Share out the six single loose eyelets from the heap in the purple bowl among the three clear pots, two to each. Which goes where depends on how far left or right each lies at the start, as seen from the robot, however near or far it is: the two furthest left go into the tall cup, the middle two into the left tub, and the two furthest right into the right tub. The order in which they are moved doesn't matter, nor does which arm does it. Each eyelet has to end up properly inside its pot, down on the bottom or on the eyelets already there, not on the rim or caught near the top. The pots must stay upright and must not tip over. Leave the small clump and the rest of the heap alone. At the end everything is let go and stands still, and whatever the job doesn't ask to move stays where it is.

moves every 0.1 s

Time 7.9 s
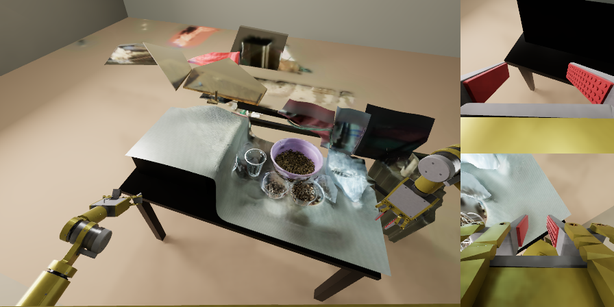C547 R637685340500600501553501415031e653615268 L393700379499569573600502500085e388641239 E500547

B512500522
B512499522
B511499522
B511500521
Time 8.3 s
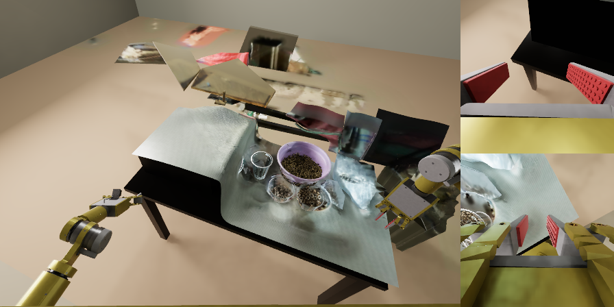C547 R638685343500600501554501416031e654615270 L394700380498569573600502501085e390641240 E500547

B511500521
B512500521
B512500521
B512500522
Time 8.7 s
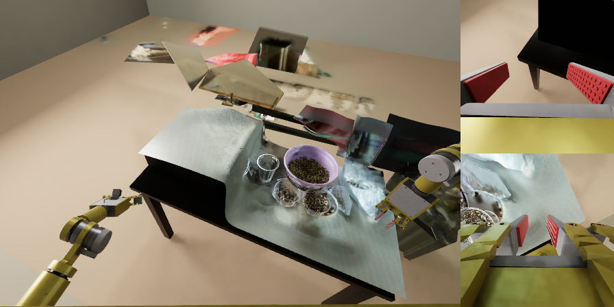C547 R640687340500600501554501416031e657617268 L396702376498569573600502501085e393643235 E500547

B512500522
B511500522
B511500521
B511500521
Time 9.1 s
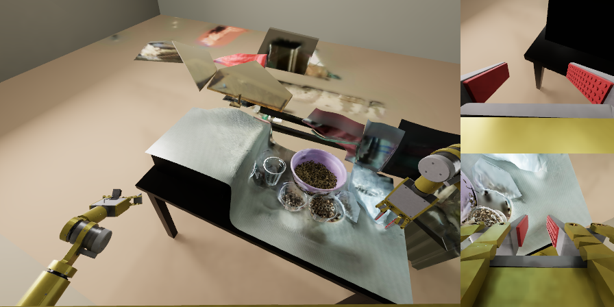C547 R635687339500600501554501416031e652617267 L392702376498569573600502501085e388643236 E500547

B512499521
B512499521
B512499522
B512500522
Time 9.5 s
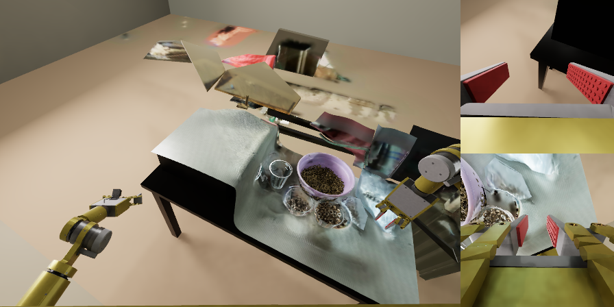C547 R638687343500600501555501416031e656617271 L394702378498569573600502502085e392643237 E500547

B512500522
B512500522
B511500522
B511500521
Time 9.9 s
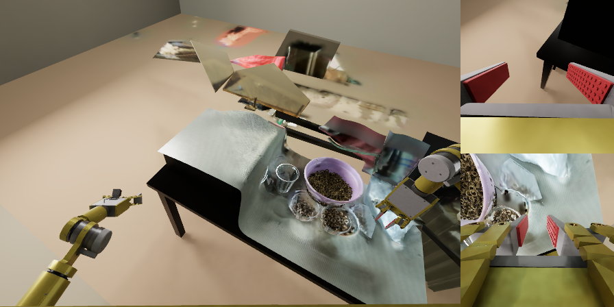C548 R639688340500600501554501416031e656618268 L395703377498569573600502501085e391644237 E500547

B511500521
B512499521
B512499521
B512499522
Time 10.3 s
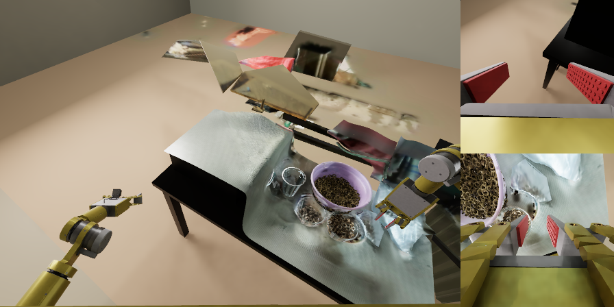C547 R635686340500600501554501416031e652616267 L392701377498569573600502501085e388642236 E500547

B512500522
B511500521
B511500521
B511500521
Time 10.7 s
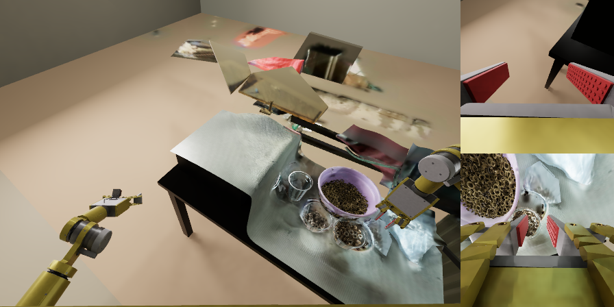C547 R635689346500600501554501416031e652619273 L391704382498569573600502501085e388645241 E500547

B512499521
B512499522
B512499522
B512500522
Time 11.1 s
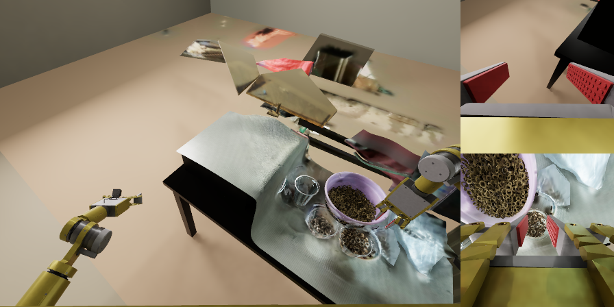C547 R634688338500600501553501415031e650618265 L391703377499569573600502500085e386644237 E500547

B512500522
B512500522
B511499521
B511499521
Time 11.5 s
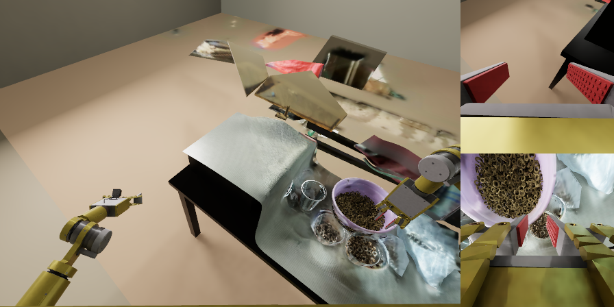C547 R638688341500600501554501416031e656618268 L394703377498569573600502501085e391644236 E500547

B511499521
B512500521
B512500522
B512500522
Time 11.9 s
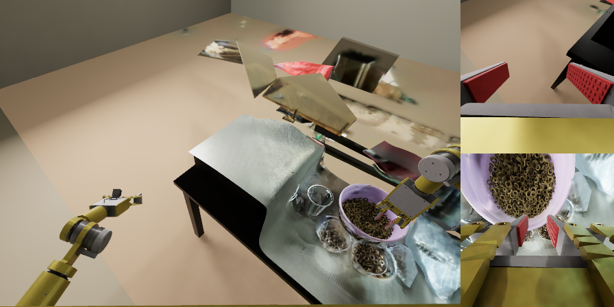C547 R637686340500600501555501416031e655617267 L393701375498569573600502502085e391642234 E500547

B509500516
B506500510
B503500505
hold
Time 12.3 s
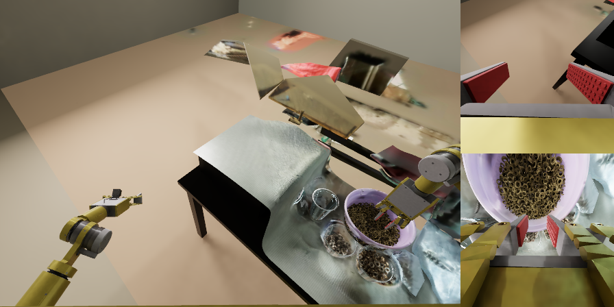C547 R640687343500600501554501416031e657618270 L397702379498569573600502501085e393643239 E500547

hold
hold
hold
R502503502e500500500
R509513508e500499502
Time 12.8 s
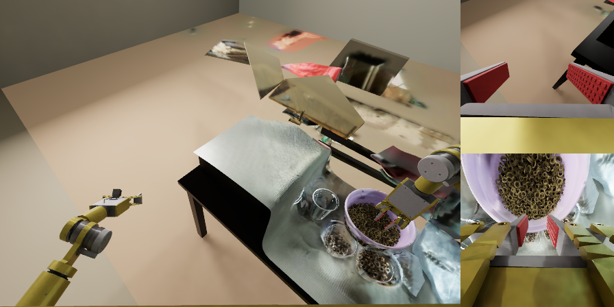C547 R641689343500600501554501416031e657617271 L397702379498569573600502501085e393643239 E500547

R519524513500500501500e500497505
R528532515e501496507
R535536514e500495508
R539536511e500494509
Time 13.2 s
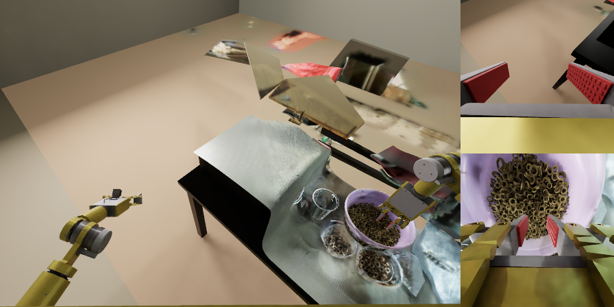C547 R654703349499600501554501416031e657616273 L397702379498569573600502501085e393643239 E500547

R538533507e500494509
R532526503e500495507
R521515501e500497504
R508505500e500499501
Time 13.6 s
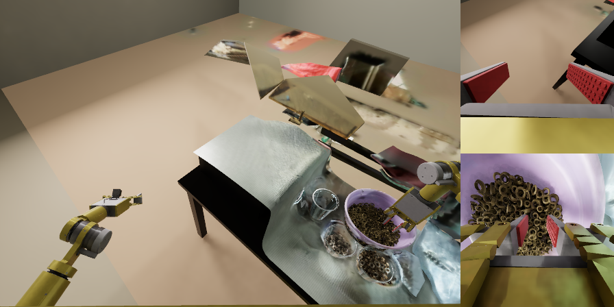C547 R665712351499600500554500416031e658614275 L397702379498569573600502501085e393643239 E500547

hold
hold
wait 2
R500504502500500499500
R500508503
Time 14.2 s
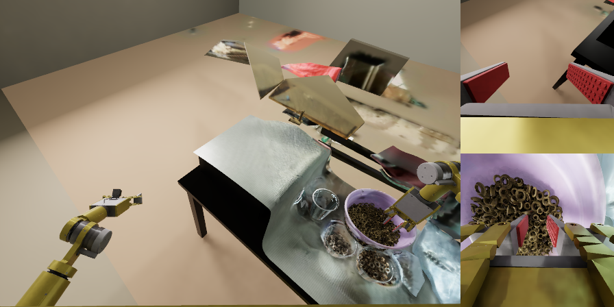C547 R665713351500600501554501416031e657614276 L397702379498569573600502501085e393643239 E500547

R499509503
R499507503
R499506503
R499504502
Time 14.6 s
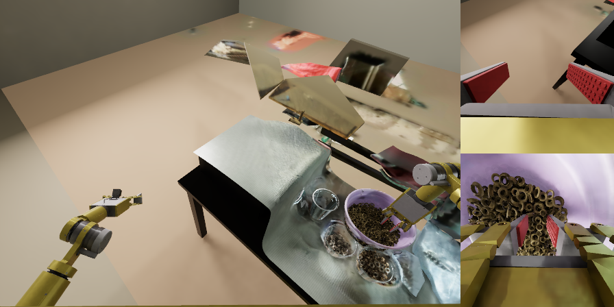C547 R665716352500600501554501416031e656615278 L397702379498569573600502501085e393643239 E500547

R499504501
R500505500
R500505500
R500505500
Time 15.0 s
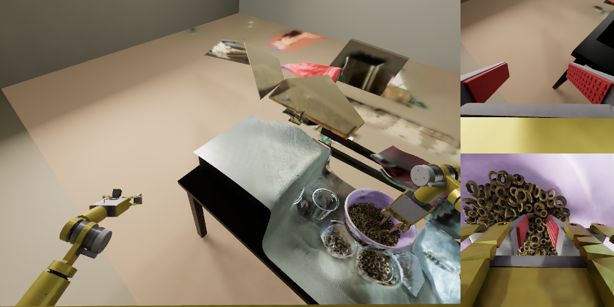C547 R665718353500600501554501416031e655615278 L397702379498569573600502501085e393643239 E500547

R500504500
R500504500
R500503500
R499502500500500499478
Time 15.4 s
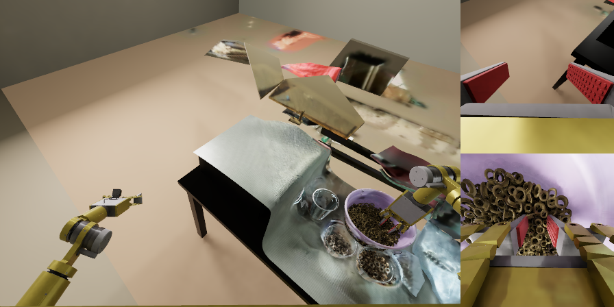C547 R665719353500600501554500416029e654615278 L397702379498569573600502501085e393643239 E500547

R500500500500500499478
R500500500500500500484
hold
R500500500500500500495
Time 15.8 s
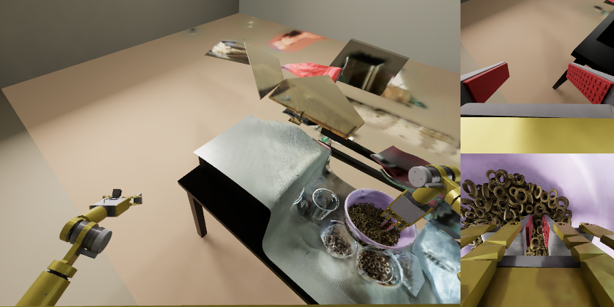C547 R665719353501600501554500416015e654615278 L397702379498569573600502501085e393643239 E500547

R500500500500500500495
R500494500500500500505
R500488500
R500491501
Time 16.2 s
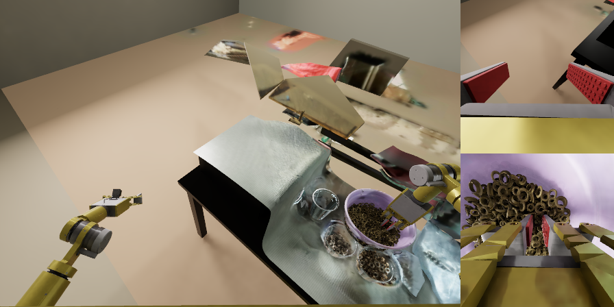C547 R664717353501600501555500416015e655615278 L397702379498569573600502501085e393643239 E500547

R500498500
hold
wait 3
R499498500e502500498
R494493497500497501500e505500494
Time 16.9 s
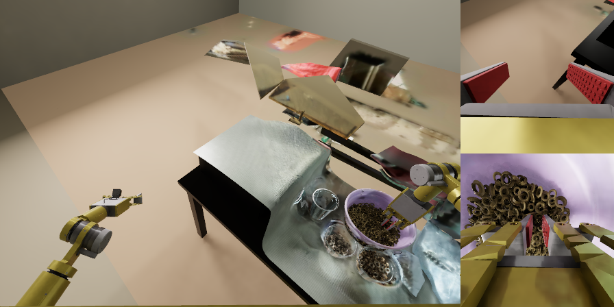C547 R664716353501600501555500416015e656615277 L397702379498569573600502501085e393643239 E500547

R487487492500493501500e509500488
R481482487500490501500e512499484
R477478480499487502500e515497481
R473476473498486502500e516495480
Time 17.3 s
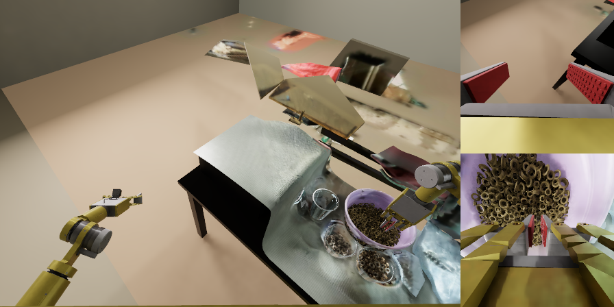C547 R655707346498600500567502426009e661614271 L397702379498569573600502501085e393643239 E500547

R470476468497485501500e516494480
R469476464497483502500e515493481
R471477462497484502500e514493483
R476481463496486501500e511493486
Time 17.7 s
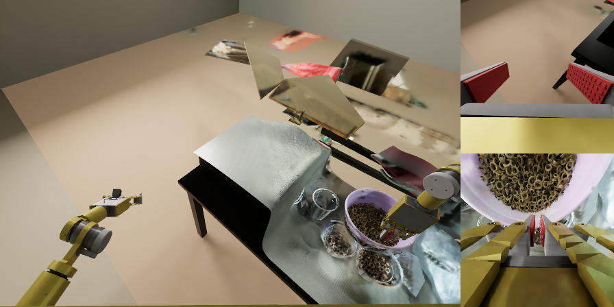C547 R642698331496600495582500443007e667611264 L397702379498569573600502501085e393643239 E500547

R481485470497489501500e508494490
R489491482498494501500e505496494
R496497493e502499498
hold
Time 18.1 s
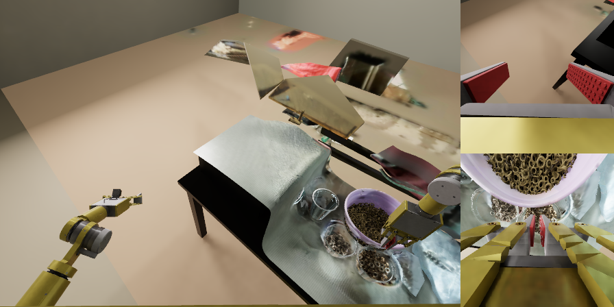C547 R638695325496600492587500450007e669610261 L397702379498569573600502501085e393643239 E500547

hold
hold
hold
R500500500500500500525
R501500500500500500525
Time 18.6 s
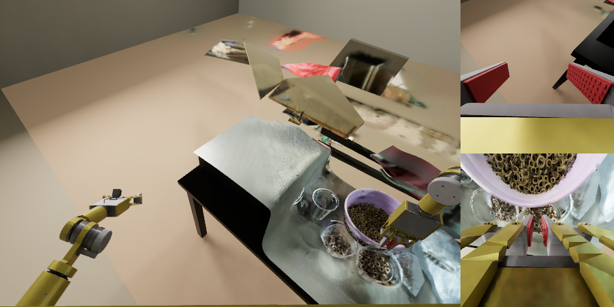C547 R638695325496600492587500450020e669610261 L397702379498569573600502501085e393643239 E500547

R500500500500500500520
R500500500500500500505
hold
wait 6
R506506510501498499500e497501505
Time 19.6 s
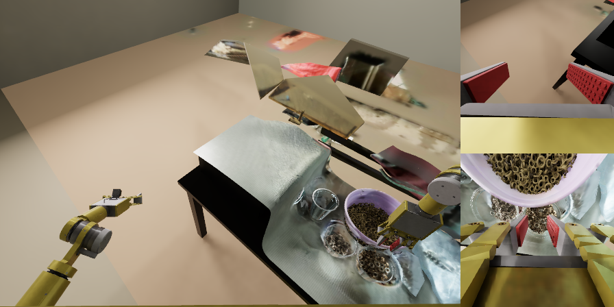C547 R639695325496600492587499450032e668610262 L397702379498569573600502501085e393643239 E500547

R520516528503495496500e492503514
R522517531503495496500e491503516
R510508516e495501509
R501502504
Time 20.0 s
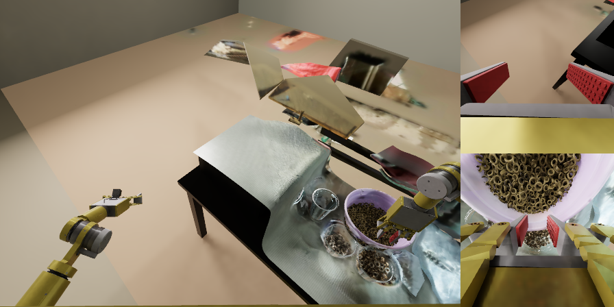C547 R645700334500600494589497454032e666611266 L397702379498569573600502501085e393643239 E500547

hold
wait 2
R503503505500501500500e499501502
R511513516502503500500e496502506
R519523527504505501500e493503510
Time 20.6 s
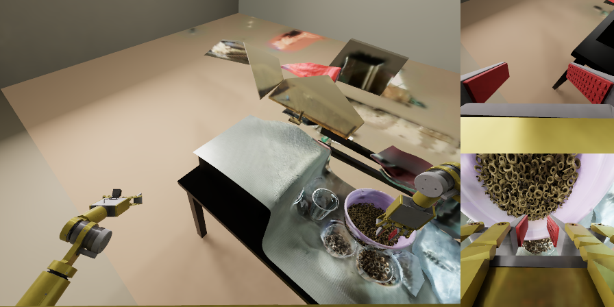C547 R648704338500600496588498452032e665611268 L397702379498569573600502501085e393643239 E500547

R524527530504506500500e491503513
R524524527503506500500e490503514
R516516517502504500500e493502509
R506506506e498501503
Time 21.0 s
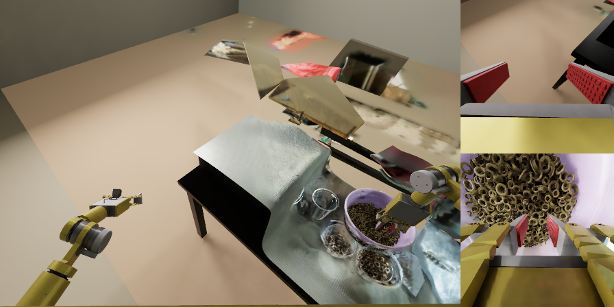C547 R656713347500600500584500446032e662612272 L397702379498569573600502501085e393643239 E500547

hold
hold
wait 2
R500504501
R500507501
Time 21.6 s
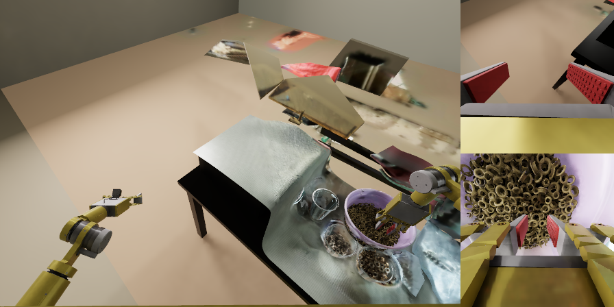C547 R656714348500600500584501446032e661613273 L397702379498569573600502501085e393643239 E500547

R500507501
R500506501
R500505501
R500505501
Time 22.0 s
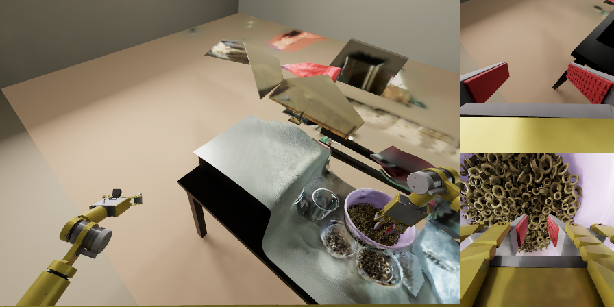C547 R656716348500600500584501446032e660613273 L397702379498569573600502501085e393643239 E500547

R500505501
R500504500
R500503500501499500500
R500503500
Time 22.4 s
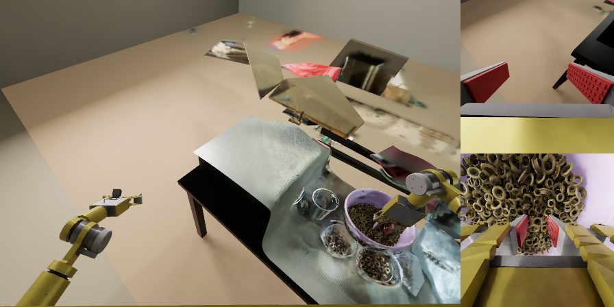C547 R656717349499600501585501447032e660614273 L397702379498569573600502501085e393643239 E500547

R500503499
R500503500
R500503500
R500502500
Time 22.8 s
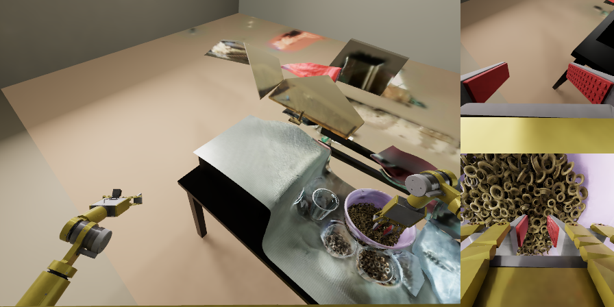C547 R656718349500600502585501447032e660614273 L397702379498569573600502501085e393643239 E500547

R500502500
R500503500
R500503500
R500502500
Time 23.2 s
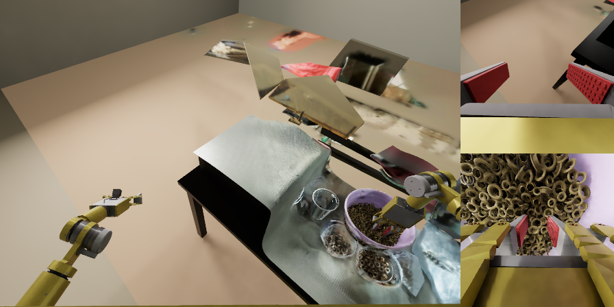C547 R656720349500600501585501447032e659614273 L397702379498569573600502501085e393643239 E500547

R500502500
R500503500
R500503500
R499502500
